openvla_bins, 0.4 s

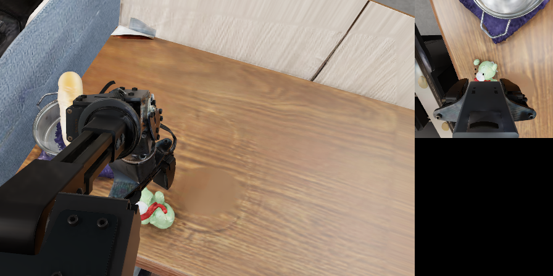R -71 68 603, 0 60 80, 58 -65 49, 50. Camera 589, 0 -57 -82

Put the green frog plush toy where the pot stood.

128 117 113 128 129 128 253
